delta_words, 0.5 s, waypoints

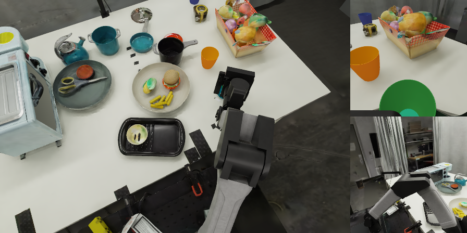R 229 699 448, 25 34 91, 97 0 -26, 74. Camera 758, 0 91 40, 100 0 0

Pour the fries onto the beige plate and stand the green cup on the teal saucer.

R left 21 up 4 near 66 tipnear 4 ccw 2 tipleft 1
